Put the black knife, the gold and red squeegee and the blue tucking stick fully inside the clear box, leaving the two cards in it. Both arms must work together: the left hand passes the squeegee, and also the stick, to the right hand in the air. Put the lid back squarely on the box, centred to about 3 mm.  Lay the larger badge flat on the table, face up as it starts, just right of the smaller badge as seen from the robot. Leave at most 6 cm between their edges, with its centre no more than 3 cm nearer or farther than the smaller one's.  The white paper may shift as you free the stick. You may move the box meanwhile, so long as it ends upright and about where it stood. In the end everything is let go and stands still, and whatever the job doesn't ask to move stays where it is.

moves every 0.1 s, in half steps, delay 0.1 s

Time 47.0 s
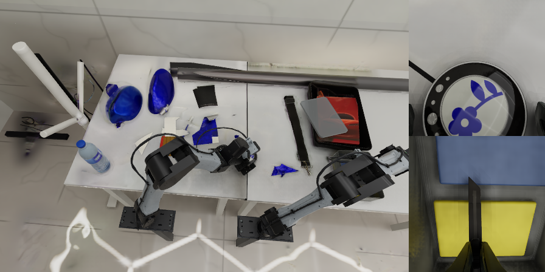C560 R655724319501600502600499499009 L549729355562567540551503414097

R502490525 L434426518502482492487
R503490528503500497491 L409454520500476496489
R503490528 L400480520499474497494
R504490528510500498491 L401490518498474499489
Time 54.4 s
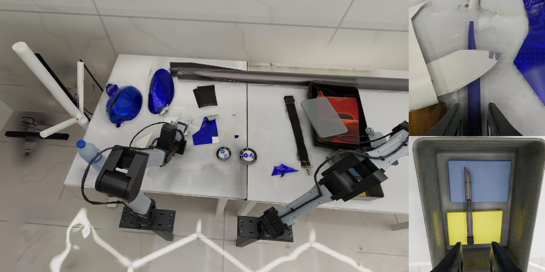C560 R656702332506600508600494497024 L472730374524570567594499466023

R493532492487500509500 L502514501
R494536495487500509500 L502514501
R495538496489500510500 L501516498
R496538498490500508500 L501516498
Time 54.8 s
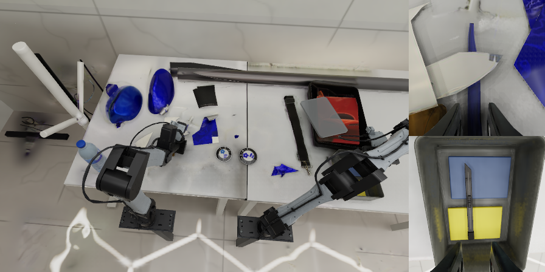C560 R656700331505600505600495497024 L472730375525570567594499466023

R498538499490500508500 L501512498
R498532499492500507500 L501506498
R498520499496500505500
R501506498
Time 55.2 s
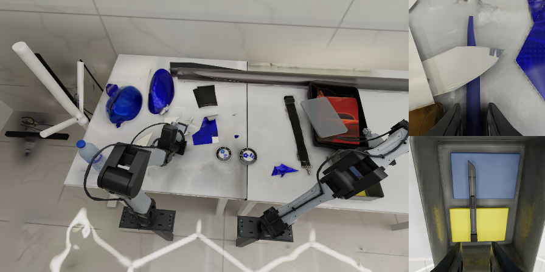C560 R655705331502600501600498497024 L472732374524571566594499467023

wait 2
L500504500
L500506500
L500506500500500500478
L500506500500500500478
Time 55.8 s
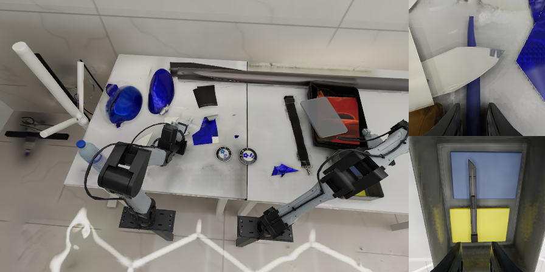C560 R656705331501600501600499497024 L472732375524571566594499467017

L499506497497500501489
L500506496497500501489
L500506496497500501489
R474498514500512500500 L506502483497492501490
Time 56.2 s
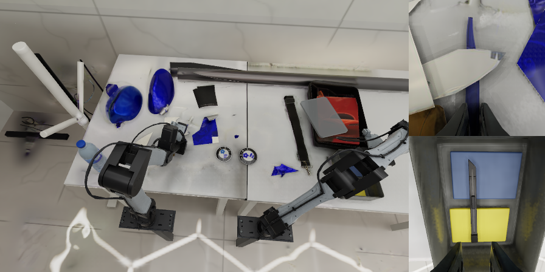C560 R656705331501600501600499497024 L473732375524570567594499467012

R447498529500524500500 L511500472496482498490
R448496527500522500500 L509500471496484498490
R443482538504528495505 L493494448496486498490
R444472540506534492505 L478488428496490500490
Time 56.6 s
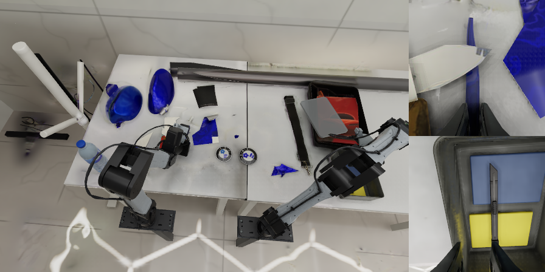C560 R648708334497600498599503490025 L475732373521570568596499471012

R456476528505530494500 L479488435497494501490
R449478534505532494500 L481478436
R443482538505536494500 L484474435
R453486527504532495500 L485480442
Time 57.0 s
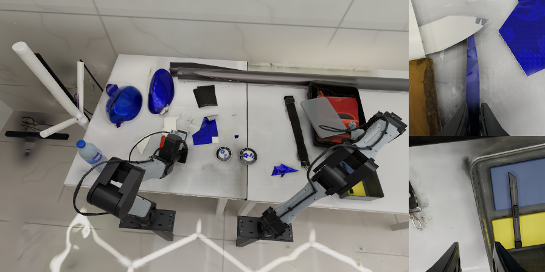C560 R640707339498600499597502477029 L473730363520571568596498473012

R451482530504530495505 L499460460
R453482531505534494505 L508448473495498502490
R453484527504532495500 L515440478495498502490
R440484534504534495500 L537438495503512499490
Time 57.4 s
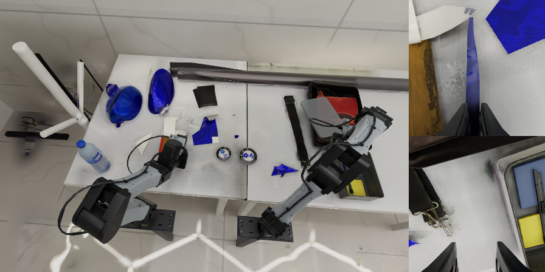C560 R631707344498600499593502464033 L475724356521571567596498472012

R433482540504538495500 L555458501503526499490
R449484529504532495500 L543480498500524500490
R446484530506534496505 L558484503503532499490
R442484530506538496505 L577478509506540496490
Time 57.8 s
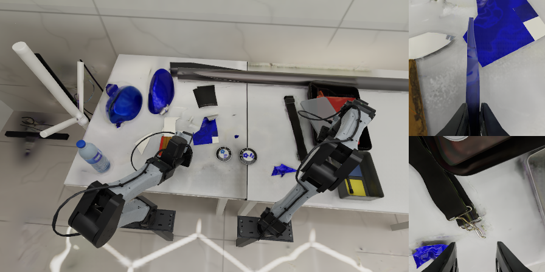C560 R621706350498600499587502452034 L481719356527570566594498465012

R453484525506532496500 L571474513509536495490
R446482532506534496500 L582466518513540491490
R440484534506538496500 L589460521516542490490
R451486526505532498500 L579462519513538491490
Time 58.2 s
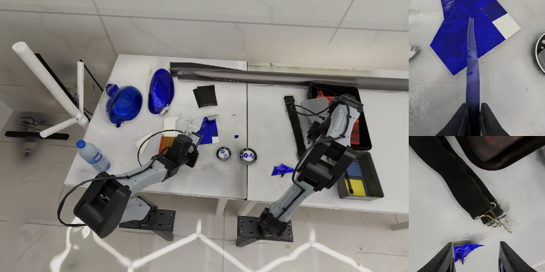C560 R612706354498600499579501439038 L490720356537571560587497450012

R442484530505534498505 L586458520514540489490
R439484531505538498505 L590456520517544488490
R452484524505532498500 L578462516514538489490
R443482529505534498500 L585462515514542489490
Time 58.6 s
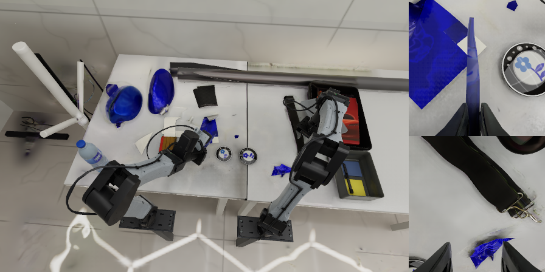C560 R603706360498600500570501428042 L501719358549569554577496436012

R439482531504538500500 L591460513515546487490
R451482526504532500500 L580462513514540489490
R443482533504534500505 L585460513515544487490
R439486536503538499505 L590460511515546487490
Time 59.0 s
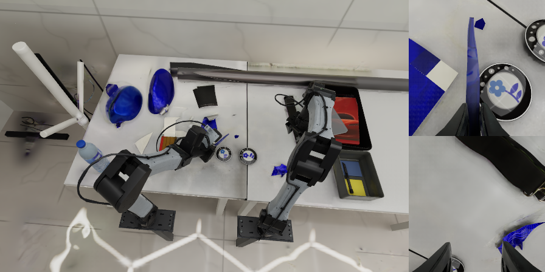C560 R594705364498600501559502419043 L511718360559566546564496424012

R452490528502532501500 L579462510514540489490
R444498531499532502500 L584462508515544487490
R440506530498538504500 L588462505515546487490
R452506524497532503500 L576464507512540488490
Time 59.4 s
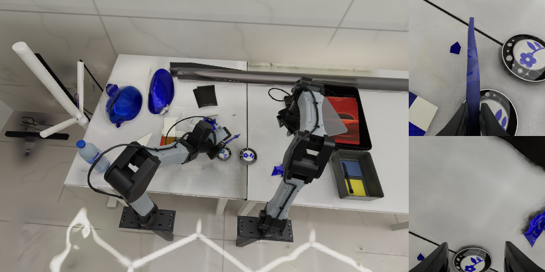C560 R585703369499600503547503412047 L522716362568563537550496414012

R443514518499526502500 L583464507512540488490
R447520511499522502500 L583466507511538490490
R450524508499520502500 L581470506510534492490
R454530503499514502500 L571476504507526494490
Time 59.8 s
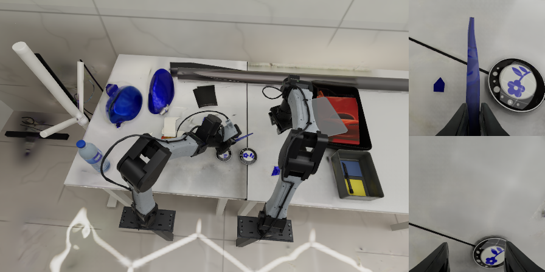C560 R576704372498600502537503407047 L534714365576559528536498407012

R466528502500510500500 L555482499504518495490
R474526499503506499500 L547484502502512496490
R478520501 L540486503502508496490
R481512502 L533486504501506498490
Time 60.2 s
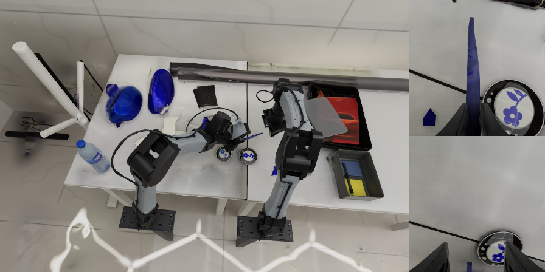C560 R570709371498600500533500406047 L543713366578557524529500404012

R485502504507502499500 L529486504
R487498505507502499500 L525484507
R487498500507502499500 L523486508
R485498500 L521488507
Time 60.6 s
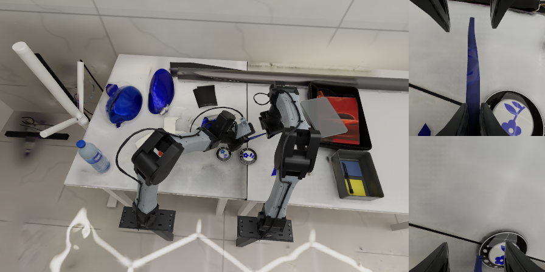C560 R568712371498600500532500405047 L547712366579557522527500404012

R485496500507500499500 L521490507
R490490502507500499500 L515490507
R495486502507500499500 L511488505
R497484503507500499500 L505488504
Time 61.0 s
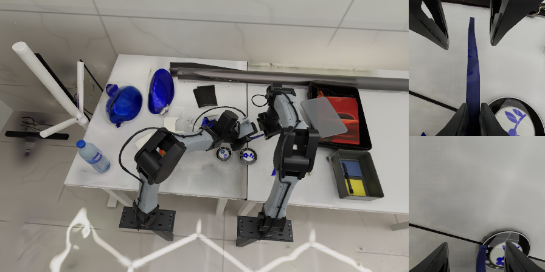C560 R567714371498600499532500405047 L549713367579557522527500404012

R497484501507500499500 L506488505
R497484501507500499500 L506486505
R496486500 L506486505
R497492501 L505488504
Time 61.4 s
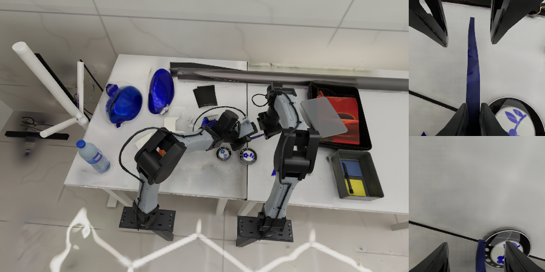C560 R567713371498600501532502405047 L550712367579557522527500404012

L502494501
R501504498
R501504498
hold
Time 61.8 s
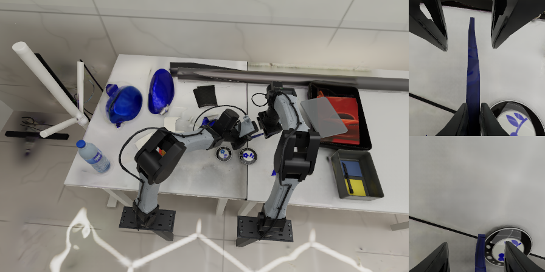C560 R566712371498600503532503405047 L550711367579557522527500404012

hold
hold
R499504497498500499487
R498506495498500499487
R498506495498500499460
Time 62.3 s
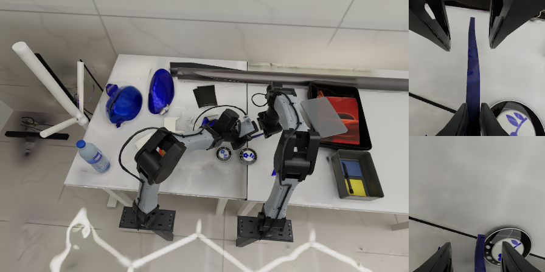C560 R566712371498600503532503405038 L550711367579557522527500404012

R500504496500500500466
R500498500500500500485
R499498502503498499493
R501498503503498499493
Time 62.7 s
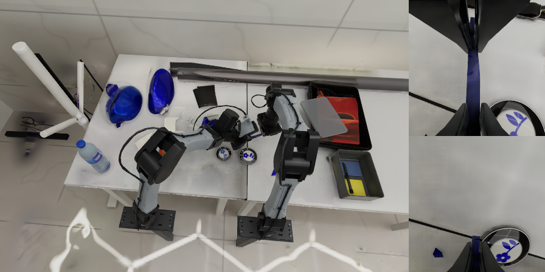C560 R566713370498600501531502405008 L550711367579557522527500404012

R501498503503498499493
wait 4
L502498501499502497522
L502498501499502497522
L503498499501502498518
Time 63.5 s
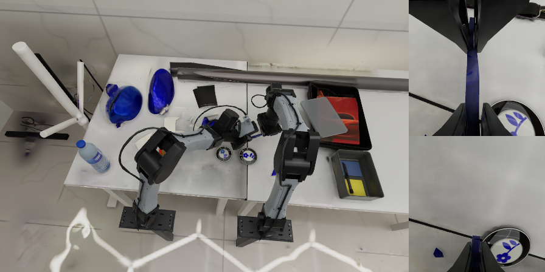C560 R566713371498600502532503405008 L550711367579557521526500404023

hold
R501500494 L498502504
R501498494 L497502505
R501500494 L480478500
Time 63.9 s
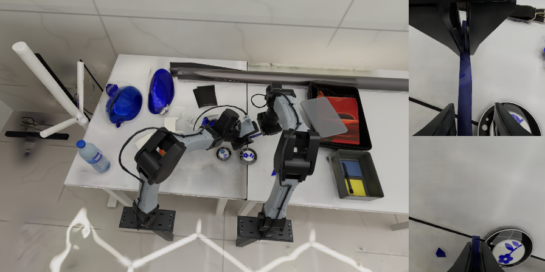C560 R566713371498600503532504405008 L551711367580556520525499403032

R500500496 L463456494
R500500496 L448432489
R528492487496496498493 L435440488499490502505
R556484479497490497493 L432464486499484502505
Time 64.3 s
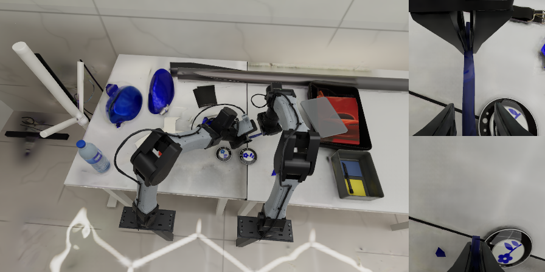C560 R566713371498600503533503406008 L547706367580556522526499404033

R579478472498484495493 L430502481493480506500
R572480478500486496493 L444520487492480507500
R573480476501482494493 L443514496495476506506
R572482474498478495493 L440502501498472504506
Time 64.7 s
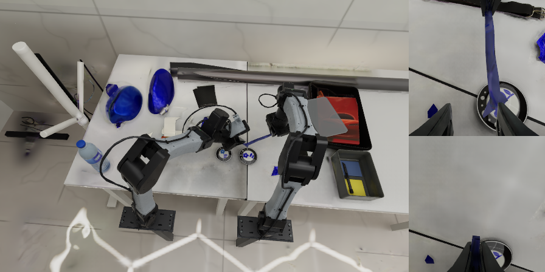C560 R576709368500600503538503407008 L539706363578558525532498405038

R581480471498476495493 L432496499499470502500
R566484477498482495493 L447488506503474499500
R567480478500482496493 L448490507503474499505
R570476482501478494493 L445496505502472501505
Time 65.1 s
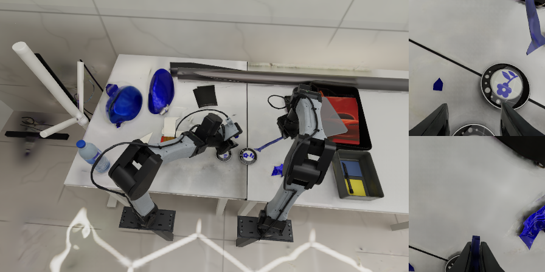C560 R586707363502600502545501411008 L531707362574560531541496409043

R583470479503476495493 L433502502499470502500
R570472486503482495493 L446496504502474501500
R570470486503480493493 L445494505502474501506
R570470486503478493493 L443498504502472501506
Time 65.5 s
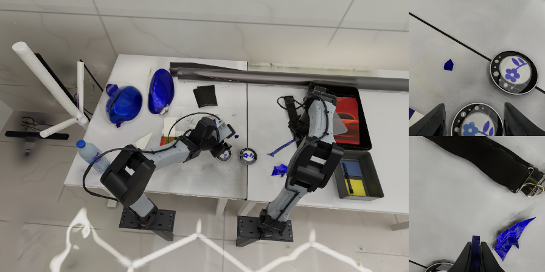C560 R597705359504600502553499415008 L524709361570561538550496414048

R583466483505476494493 L432504499499470502500
R570472486505482494493 L444500503502474501500
R572476487503480493493 L444500503502474501505
R573482485503476495493 L442500502502472501505
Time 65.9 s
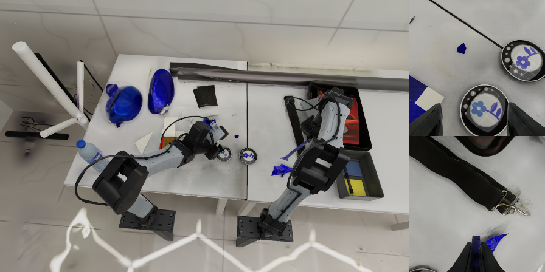C560 R608701356507600503560498420008 L517710359565562544559495419053

R586480485503474493493 L430506499499468502500
R571488489503482495493 L445500501501474503500
R571500489500480496493 L444502503501474503505
R574508488499478497493 L439508498498472504505
